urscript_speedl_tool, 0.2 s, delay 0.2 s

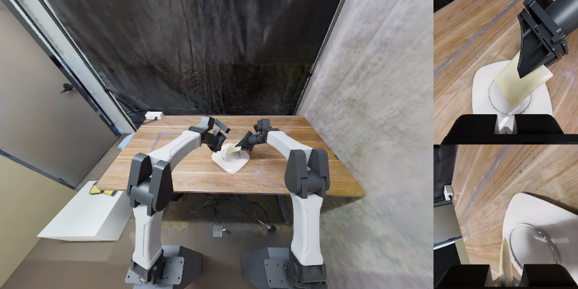R 105 544 491, -66 63 41, 54 78 -33, 8. L 5 529 460, 57 71 42, 59 2 -81, 0. Camera 650, -1 72 69, 100 2 0

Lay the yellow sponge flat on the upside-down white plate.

speedl(in_tool([0.001, -0.002, -0.001, 0.00, 0.00, 0.00]), a=5) # right
rq_move(228) # right
speedl(in_tool([-0.002, -0.001, 0.000, 0.00, 0.00, 0.00]), a=5) # left
rq_move(255) # left
